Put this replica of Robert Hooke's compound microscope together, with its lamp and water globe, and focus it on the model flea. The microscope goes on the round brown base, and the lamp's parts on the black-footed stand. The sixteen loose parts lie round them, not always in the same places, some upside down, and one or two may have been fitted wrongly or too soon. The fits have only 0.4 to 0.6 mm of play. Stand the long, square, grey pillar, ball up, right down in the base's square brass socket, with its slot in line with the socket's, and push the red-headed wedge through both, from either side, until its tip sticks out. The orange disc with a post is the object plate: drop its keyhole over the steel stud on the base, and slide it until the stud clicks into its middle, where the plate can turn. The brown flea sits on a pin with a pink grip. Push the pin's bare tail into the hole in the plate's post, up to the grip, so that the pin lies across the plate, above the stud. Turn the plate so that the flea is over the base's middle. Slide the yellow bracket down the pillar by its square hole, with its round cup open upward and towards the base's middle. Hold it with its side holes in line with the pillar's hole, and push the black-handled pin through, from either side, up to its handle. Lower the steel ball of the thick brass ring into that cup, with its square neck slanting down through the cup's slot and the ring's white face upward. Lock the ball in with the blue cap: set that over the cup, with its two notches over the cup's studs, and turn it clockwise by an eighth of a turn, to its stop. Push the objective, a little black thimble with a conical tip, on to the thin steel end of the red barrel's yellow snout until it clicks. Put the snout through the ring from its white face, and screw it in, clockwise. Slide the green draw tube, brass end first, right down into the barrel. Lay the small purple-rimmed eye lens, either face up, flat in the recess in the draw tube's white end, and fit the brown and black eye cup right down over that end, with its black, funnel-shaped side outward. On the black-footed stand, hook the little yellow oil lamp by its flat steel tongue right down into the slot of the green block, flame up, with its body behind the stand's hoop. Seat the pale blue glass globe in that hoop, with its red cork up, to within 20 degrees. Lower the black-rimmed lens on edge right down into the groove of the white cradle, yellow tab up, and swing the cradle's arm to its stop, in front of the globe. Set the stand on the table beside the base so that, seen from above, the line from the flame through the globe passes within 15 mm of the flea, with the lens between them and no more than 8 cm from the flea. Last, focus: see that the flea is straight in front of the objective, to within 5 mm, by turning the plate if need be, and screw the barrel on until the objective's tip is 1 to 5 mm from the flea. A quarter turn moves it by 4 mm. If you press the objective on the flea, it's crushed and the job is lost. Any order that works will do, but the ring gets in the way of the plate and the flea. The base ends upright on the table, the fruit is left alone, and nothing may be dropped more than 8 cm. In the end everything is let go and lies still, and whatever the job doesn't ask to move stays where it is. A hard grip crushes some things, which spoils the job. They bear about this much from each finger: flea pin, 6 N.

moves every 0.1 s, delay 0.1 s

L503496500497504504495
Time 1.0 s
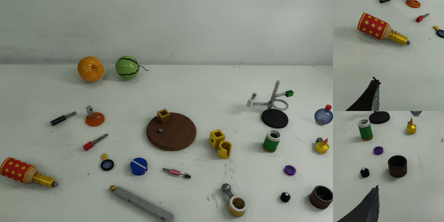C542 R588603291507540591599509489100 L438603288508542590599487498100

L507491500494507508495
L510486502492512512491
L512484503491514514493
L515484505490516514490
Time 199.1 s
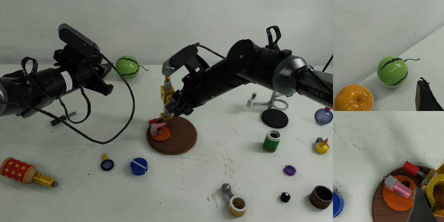C542 R507607372446575537556500583030 L464590391537530588585528455024

L460516512488480487500
L461517510489481487500
L461517509489481487500
L462518507489481486500
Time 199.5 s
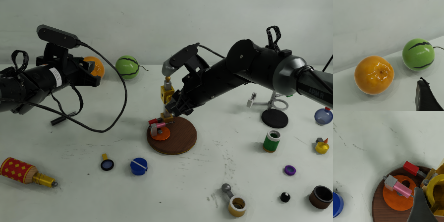C542 R507607372446575537556500583030 L452593394523535591595511472024

L463518506489481486500
L464520503489481486500
L465520502489482486500
L466521500490482485505
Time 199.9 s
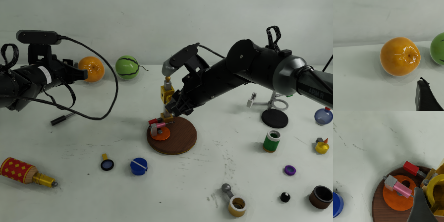C542 R507607372446575537556500583030 L442596395512541591599496489024

L467521499490482485505
L468521498490482485500
L469521497490482484500
L471521495490482484500
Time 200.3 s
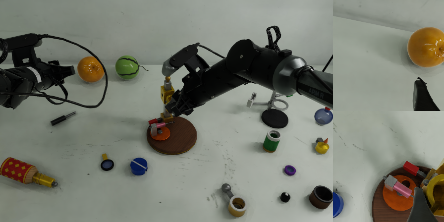C542 R507607372446575537556500583030 L432601395501548588597480510029

L472521494490482484500
L474522493490483484500
L476522492490483484500
L478522491490483484500
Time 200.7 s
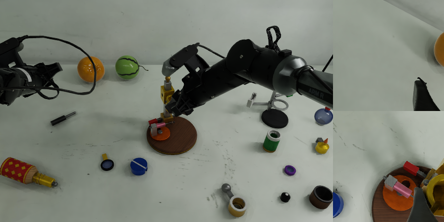C542 R507607372446575537556500583030 L424605393493556583588465531029

L479522490490483484500
L481522489491483483500
L482522488491484483500
L483522488491484483500
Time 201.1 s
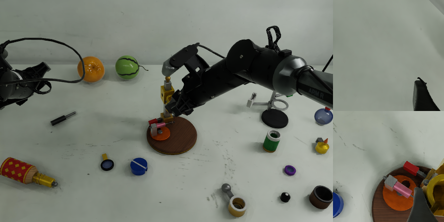C542 R507607372446575537556500583030 L418610390489564576573453549029

L485521488491484483500
L487521488491484483500
L489520487491484482500
L491520487491484482500
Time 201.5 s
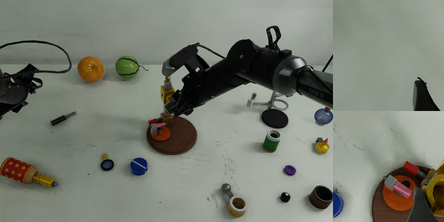C542 R507607372446575537556500583030 L414615387489572569553446565029

L492520487491485482500
L494519487491485482505
L496518486491485482505
L498517486491485482500
